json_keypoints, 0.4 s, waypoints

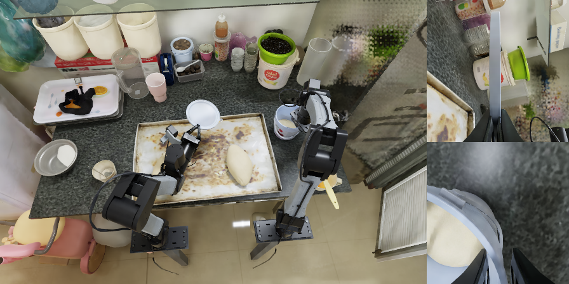R 382 -365 100, 15 -15 -98, -91 -41 -8, 20. L 362 67 176, 91 -41 -2, -10 -26 96, 7. Camera -177 33 964, 51 -3 -86, -7 -100 -1
{"right": {"points": [363.8, -347.7, 217.5, 399.8, -357.0, 101.6, 363.7, -373.3, 98.5]}, "left": {"points": [253.0, 116.0, 177.9, 361.0, 63.1, 188.4, 363.6, 70.1, 162.9]}}

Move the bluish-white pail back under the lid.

{"right": {"points": [364.8, -348.3, 218.4, 416.5, -350.2, 104.2, 350.6, -380.0, 97.9]}, "left": {"points": [252.9, 116.0, 177.9, 361.3, 64.0, 185.2, 363.2, 69.3, 166.0]}}
